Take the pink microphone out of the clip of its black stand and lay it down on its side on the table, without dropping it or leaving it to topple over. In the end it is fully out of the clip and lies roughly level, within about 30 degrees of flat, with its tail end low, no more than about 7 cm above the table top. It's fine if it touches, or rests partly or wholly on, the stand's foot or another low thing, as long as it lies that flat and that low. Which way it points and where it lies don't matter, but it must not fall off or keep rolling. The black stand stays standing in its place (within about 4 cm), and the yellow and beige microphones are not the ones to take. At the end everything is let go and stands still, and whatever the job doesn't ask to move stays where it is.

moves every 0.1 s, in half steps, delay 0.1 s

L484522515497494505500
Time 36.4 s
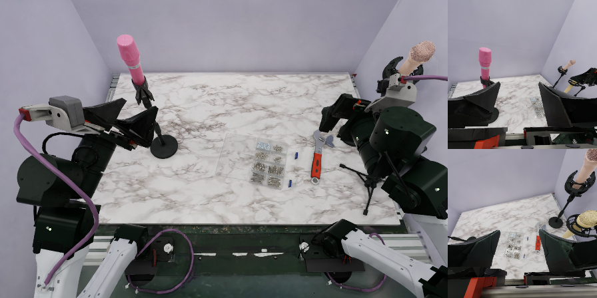C560 R568618344504519598599515493087 L452598332534471590589478459087

L468544530495486513500
L459560542492482517500
L461564546493482521500
L466554548497486524500
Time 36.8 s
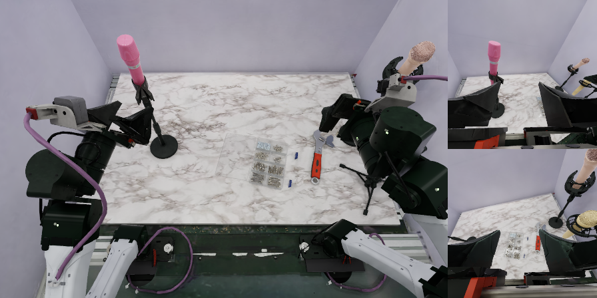C560 R568618344504519598599515493087 L446606337527478594593479469087

L464550551500484527500
L473530539503488523500
L473524545503488523500
L472516551505486524500
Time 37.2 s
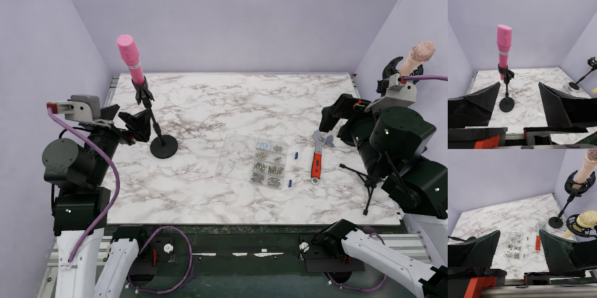C560 R568618344504519598599515493087 L441616345521487597596487477087

L465520562504480526500
L467520554503482521500
L472508549506482520500
L480488541510484519500
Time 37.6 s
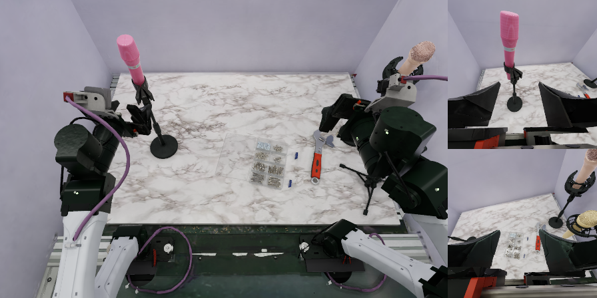C560 R568618344504519598599515493087 L438623354516493598598495483087

L487480538510486517500
L490476533511488515500
L488470526512488511500
L489464520514490509500
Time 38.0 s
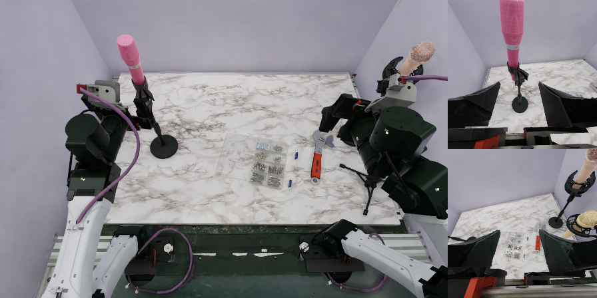C560 R568618344504519598599515493087 L436627360511498599599501489087

L492458517514492509500
L493448511519492508500
L495448513519494508500
L494450515517494508500
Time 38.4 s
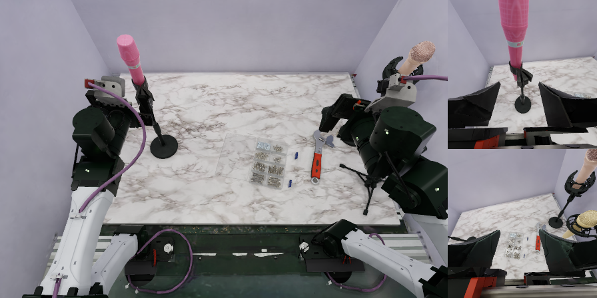C560 R568618344504519598599515493087 L435629364508500600600504492087

L496450509517494506500
L497448503518496504500
L499446496518498504500
L499446496518498502500
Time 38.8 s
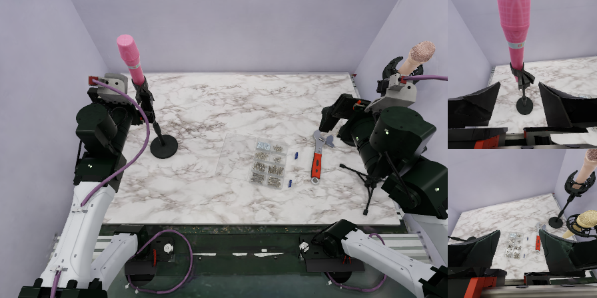C560 R568618344504519598599515493087 L434629366506501600600506494087

L499448496516500502500
L499448494516500502500
L501454494516500502500
L501468496512500503500
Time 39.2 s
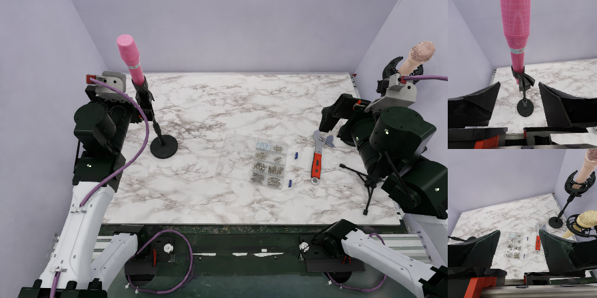C560 R568618344504519598599515493087 L434626366505497600600507495087

L501486496
L501494496
hold
hold
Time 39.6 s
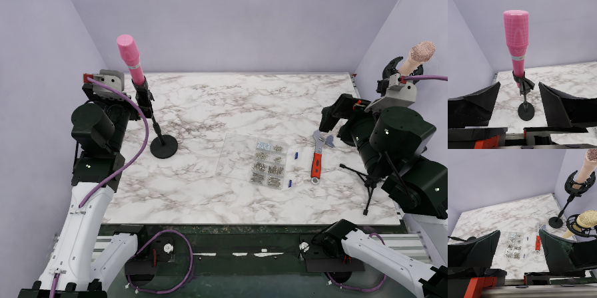C560 R568618344504519598599515493087 L434623366505493600600508495087

hold
L500504500
L500504500
L500506500
L500504500
L500506500
L500504500
L501504529
L500502553
L500500570
L501496568500500498470
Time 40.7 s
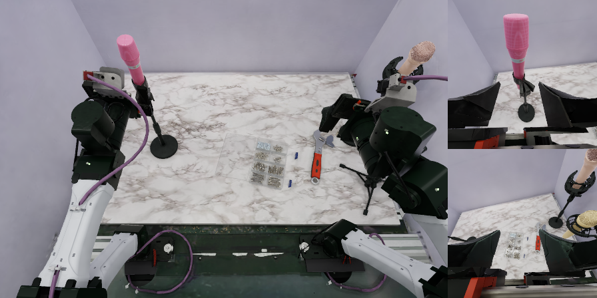C560 R568618344504519598599515493087 L434622369505493600600508495087

L499498555502500499470
L499484539507500497478
L499474531511498498500
L500478529509500498500
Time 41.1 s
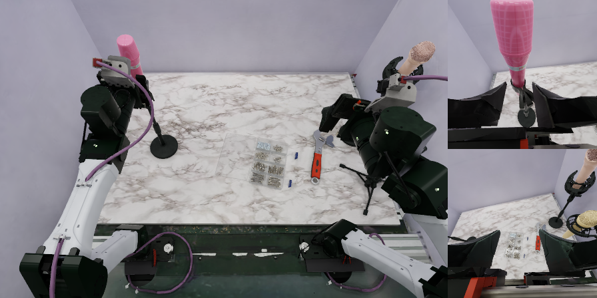C560 R568618344504519598599515493087 L435624377505496600600508495058

L500486529
L500492527
L498492526
L498492526
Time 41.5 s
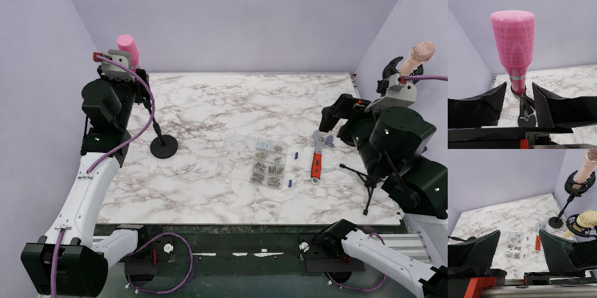C560 R568618344504519598599515493087 L435623381505494600600508495058

L497492520
L499494514
L498496510
L498496508
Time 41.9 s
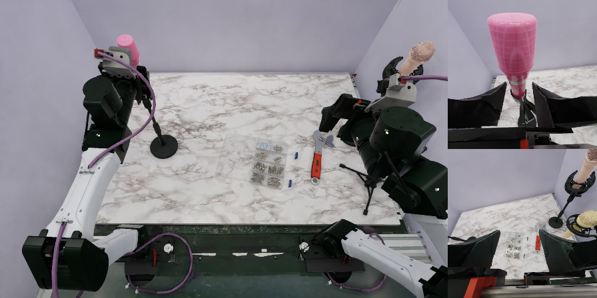C560 R568618344504519598599515493087 L435622383505494600600508495058

L496496507
L496498507
L499498506
L501498504
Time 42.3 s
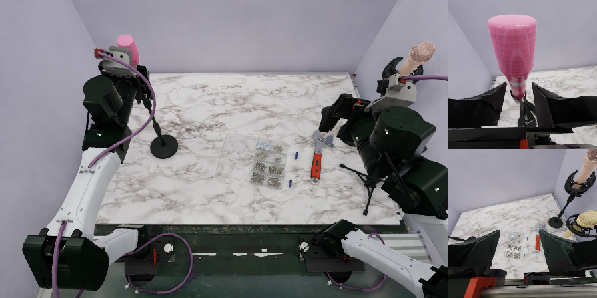C560 R568618344504519598599515493087 L435622383505493600600508495058

hold
hold
hold
hold
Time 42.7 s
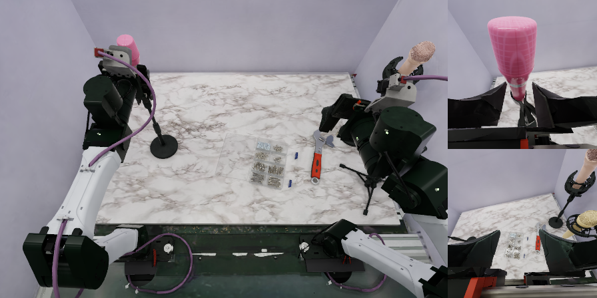C560 R568618344504519598599515493087 L435622384505492600600508495058

hold
hold
L500502500499500498460
L500502500498500500460
L500502500498500500460
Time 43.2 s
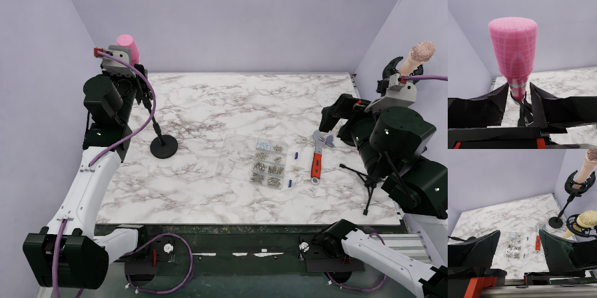C560 R568618344504519598599515493087 L435622384505492600600508495040

L500502500498500500468
L500502500498500500468
L500502500498500500468
L502484499
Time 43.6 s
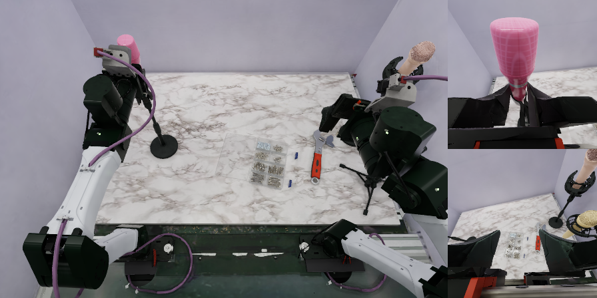C560 R568618344504519598599515493087 L435622384505492600600508495034

L503466495
L504438493
L505412487
L508374481510500502490
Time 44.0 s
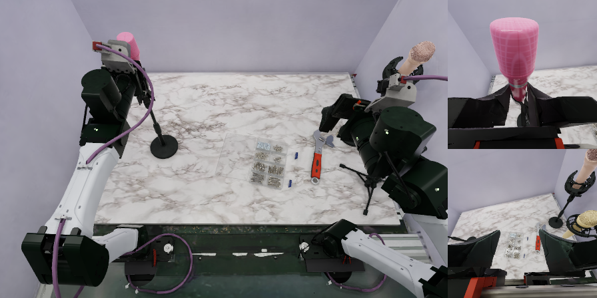C560 R568618344504519598599515493087 L435620384505498600600507495034

L509350478512500503490
L512344476510500502490
L513372480
L508452492489498504490
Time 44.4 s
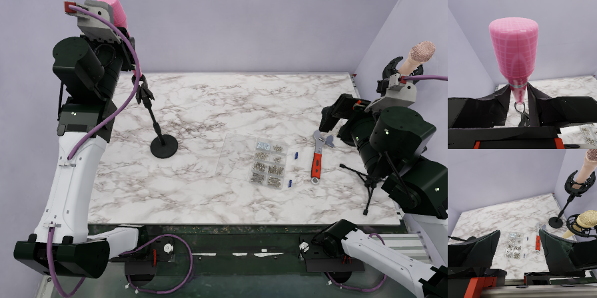C560 R568618344504519598599515493087 L436591381506486599600507495034

L503518505481496504490
L498556510479496503490
L498552510483496504490
L498536508487496503490
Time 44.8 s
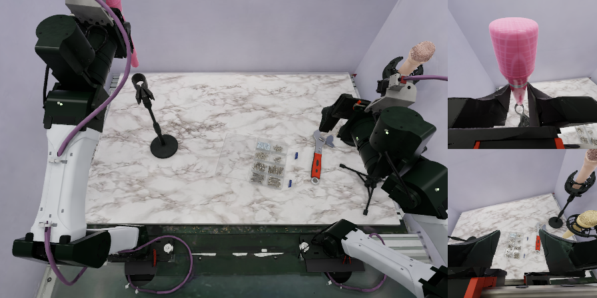C560 R568618344504519598599515493087 L437585380506488599600507494034

L499530506491496502490
L499526506493498503490
L501520506
L500510502
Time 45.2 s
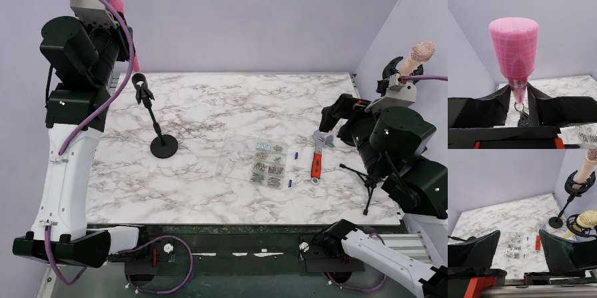C560 R568618344504519598599515493087 L437589381505492600600507495034

hold
L500494498
L500494498
L500494498
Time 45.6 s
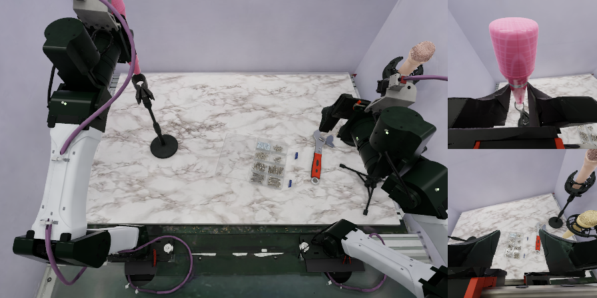C560 R568618344504519598599515493087 L437590381505493600600507495034

L500494498
L500494498
L500494498
L500494498
L500494498
L500494498
L471492501492498498490
L440488502484498498490
L429484504480498499490
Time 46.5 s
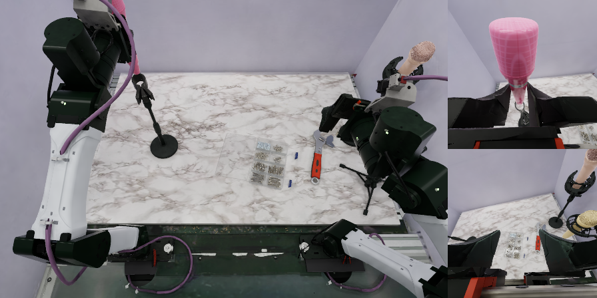C560 R568618344504519598599515493087 L436589381505494600600508496034

L419506506470500497490
L429540506460504497490
L435558505454508495490
L437580504450506495490
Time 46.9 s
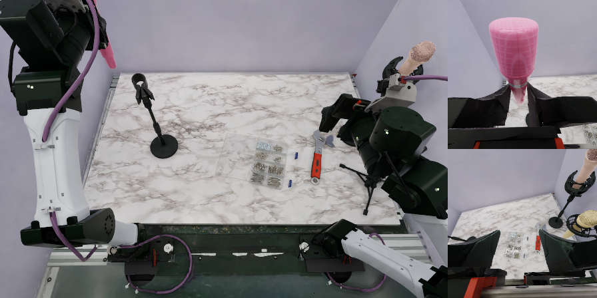C560 R568618344504519598599515493087 L421585382499502600600507501034

L447594500450508495490
L454596495452508493490
L460600495452506493490
L463598493454506494490
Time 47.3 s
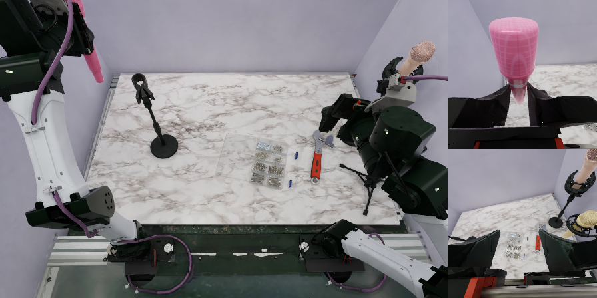C560 R568618344504519598599515493087 L410596384499522597600506500034

L469596493456504494490
L472600489458504494490
L474602490458502494490
L476598488460502495490
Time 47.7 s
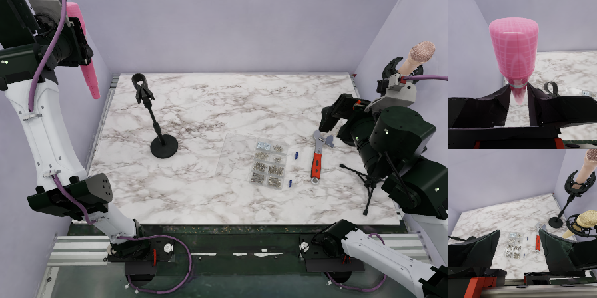C560 R568618344504519598599515493087 L405609384499541591600504500034

L476604490458502494490
L475612492456500494490
L476610490456498494490
L476610488456496496490
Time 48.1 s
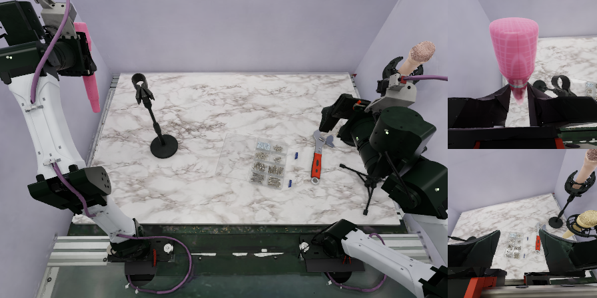C560 R568618344504519598599515493087 L402621384500556583600503498034

L475614484454496495490
L477614484454496495490
L479618483452494495490
L480620481452494495490
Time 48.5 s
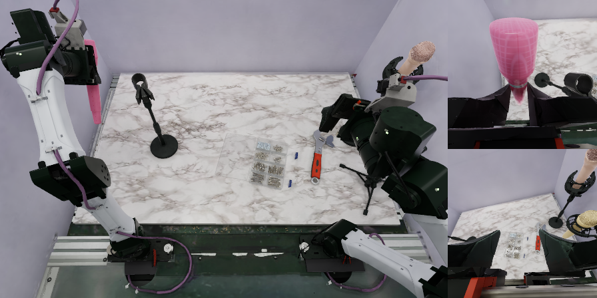C560 R568618344504519598599515493087 L399635385500569572600502499034

L484616480454494495490
L488616479454496495490
L490614479454496495490
L490610479454496495490
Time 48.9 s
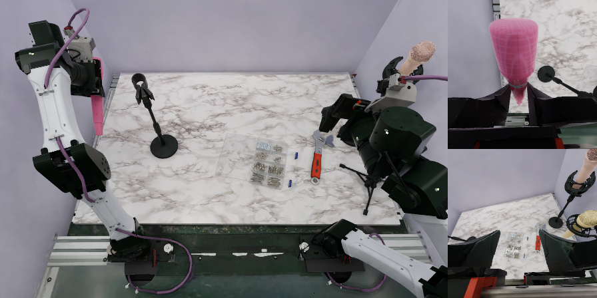C560 R568618344504519598599515493087 L396650384498581558600501501034

L495614478452496495490
L499614477450496495490
L502608474452496495490
L502606474452496495490
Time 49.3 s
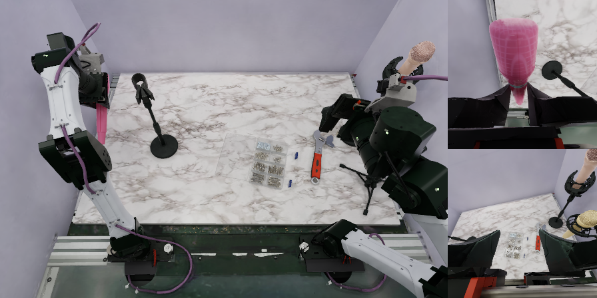C560 R568618344504519598599515493087 L394665384498591542600501503034

L502600472454496495490
L502592474456494496490
L504590474458494496490
L504588474460494497490
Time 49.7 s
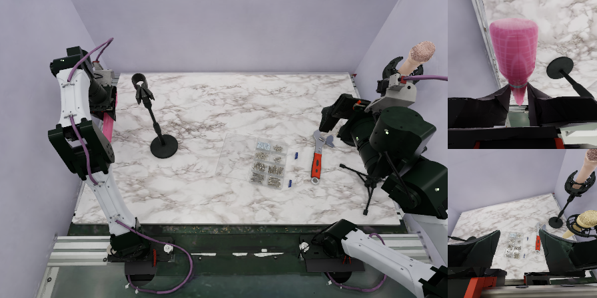C560 R568618344504519598599515493087 L394681383499597524600501503034

L506590473460492497490
L506592473466492496490
L506592475472492496490
L506588475480494497490
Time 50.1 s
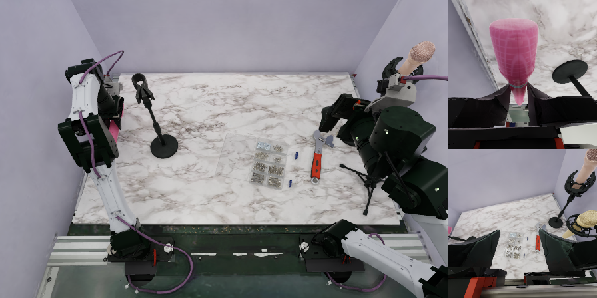C560 R568618344504519598599515493087 L393696383499600509600501503034

L505582479484494496490
L506580483488494497490
L505564489492494498490
L505554487492494498490
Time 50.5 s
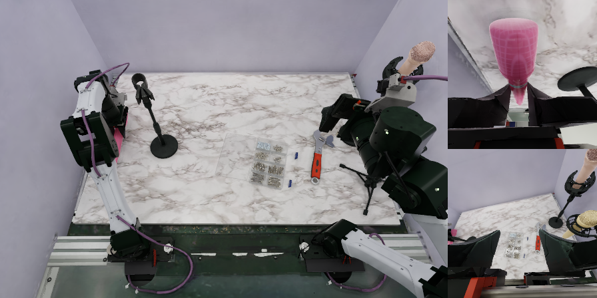C560 R568618344504519598599515493087 L394707381499600505600501503034

L505540487492494498490
L508534485490494498490
L508526481489494495520
L508526481489494495520
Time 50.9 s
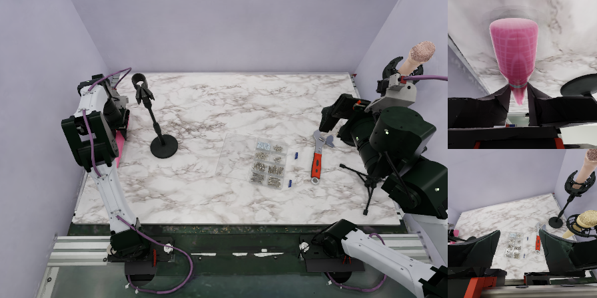C560 R568618344504519598599515493087 L393710382498600506600501503034

L508524481489494495519
L510522476487494495500
L511522472485494494500
L513520472485494494500
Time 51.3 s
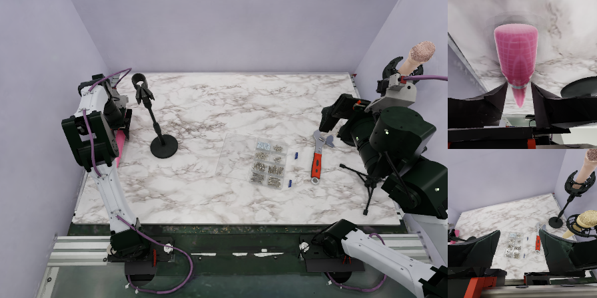C560 R568618344504519598599515493087 L393711383498600508600502503053

L511518472487494495500
L510480476489496495522
L509444479491498496522
L508408475491498496516
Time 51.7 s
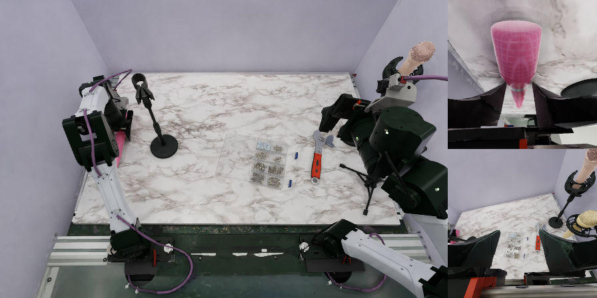C560 R568618344504519598599515493087 L393712381498600505600501505066

L504376482
L506366475
L508366459
L508406455493500496500
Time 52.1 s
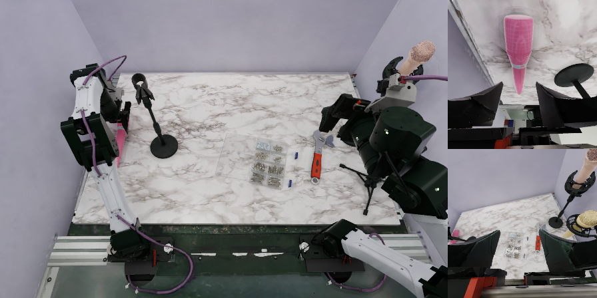C560 R568618344504519598599515493087 L393697382498600505600502506074

L507438461493500496500
L509466469495500497500
L505470481
L501470488
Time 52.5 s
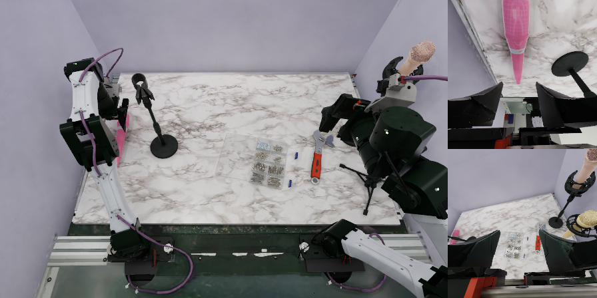C560 R568618344504519598599515493087 L394691378499600501600500506074

L503470488
L502470490
L499472494
L499474498
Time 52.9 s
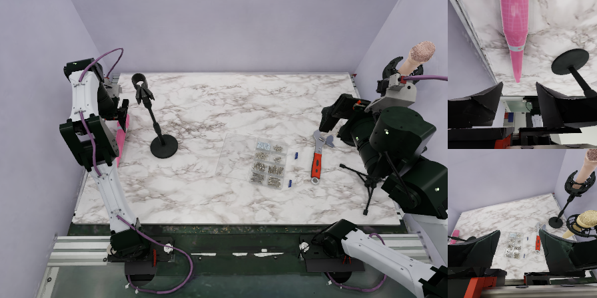C560 R568618344504519598599515493087 L395690377500600500600500506074

L498484500
L498496501
L497504503
L497506503
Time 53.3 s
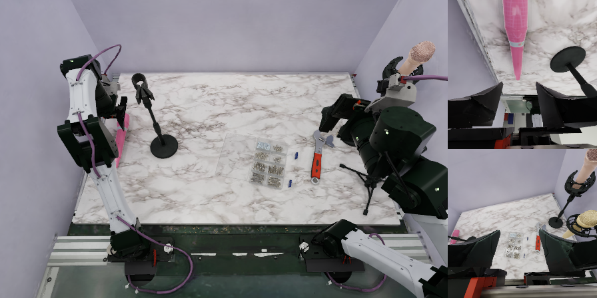C560 R568618344504519598599515493087 L395687377499600502600501506074

L497506503
L499506504
L499506504
L499506504
L499506504
L499506504
L500506502
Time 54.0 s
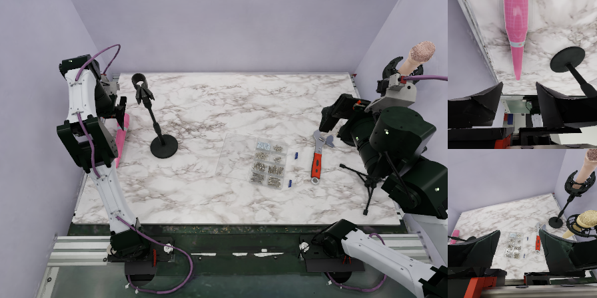C560 R568618344504519598599515493087 L395686377500600503600500506074

L500508502
L500508500
L500508500
L500508500
L500508500
L500506500
hold
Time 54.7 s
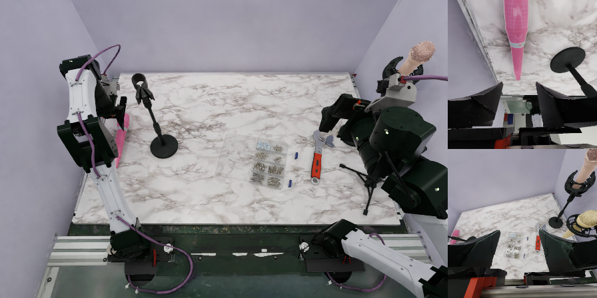C560 R568618344504519598599515493087 L395687377500600503600500506074

hold
hold
hold
hold
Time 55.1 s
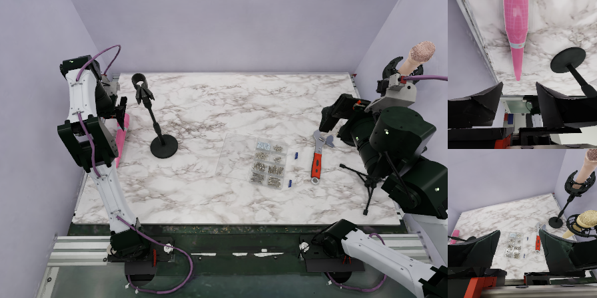C560 R568618344504519598599515493087 L395687377500600502600500506074

hold
hold
hold
hold
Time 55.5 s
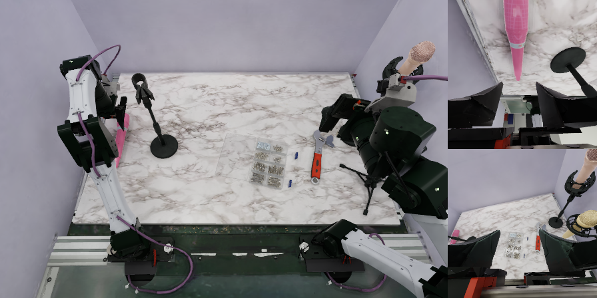C560 R568618344504519598599515493087 L395687377500600502600500506074

done
